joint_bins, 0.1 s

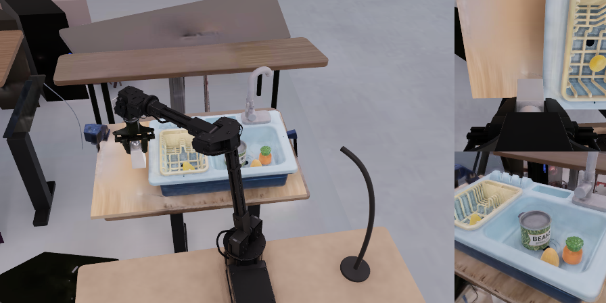R joints 44 10 -9 -2 88 45, 255 235 136, -1 -1 -100, -2 -100 1, 29. Camera -665 147 927, 74 -12 -67, -15 -99 0

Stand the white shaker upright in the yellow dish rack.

114 125 132 128 127 114 0
